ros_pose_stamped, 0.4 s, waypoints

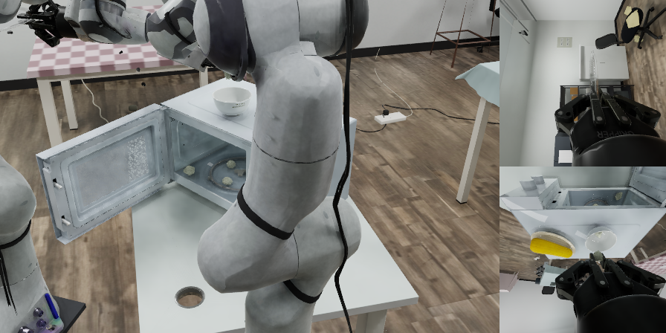R 530 -11 383, 50 -23 -83, 43 90 1, 19. L 497 525 478, -2 100 -1, 0 -1 -100, 9. Camera -612 -411 852, 82 25 -52, 30 -95 0
right_pose: {position: {x: 0.5299, y: -0.0111, z: 0.3833}, orientation: {x: 0.210, y: 0.934, z: -0.058, w: 0.283}}
right_gripper: {position: 0.0187}
left_pose: {position: {x: 0.4966, y: 0.5250, z: 0.4776}, orientation: {x: -0.710, y: -0.009, z: 0.007, w: 0.704}}
left_gripper: {position: 0.0090}

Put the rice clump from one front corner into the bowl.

right_pose: {position: {x: 0.5711, y: 0.0006, z: 0.3407}, orientation: {x: 0.202, y: 0.931, z: -0.066, w: 0.298}}
right_gripper: {position: 0.0000}
left_gripper: {position: 0.0000}
